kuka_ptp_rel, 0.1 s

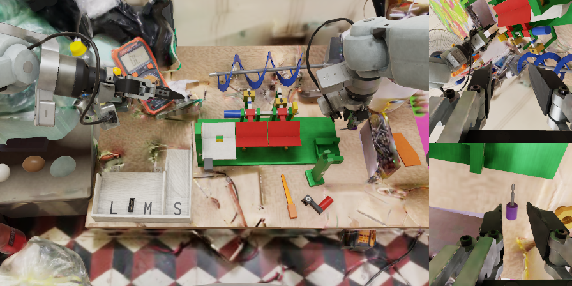R joints 19 66 -98 55 20 -19 -49, 555 -276 37, 3 -17 -98, 98 21 -1, 23. L joints -17 -36 82 -75 79 -26 -45, 504 130 231, 12 -87 -49, 50 48 -72, 35. Camera 103 46 844, 44 1 -90, 1 -100 -1

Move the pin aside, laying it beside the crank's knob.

R: PTP_REL {A1 -0.49, A2 0.13, A3 0.11, A4 -0.68, A5 0.06, A6 0.37, A7 0.19}
R: GRIP(24.4)
L: GRIP(35.9)
